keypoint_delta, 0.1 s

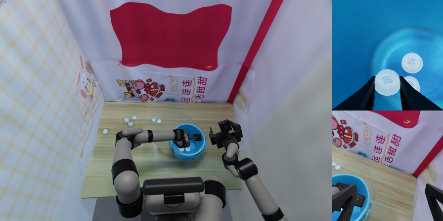R 249 750 399, -11 35 93, 93 -29 22, 89. L 121 1117 481, 25 94 22, 7 21 -98, 31. Camera 1179, 0 84 54, 100 1 0

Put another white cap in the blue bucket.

L500517497497498509499503488
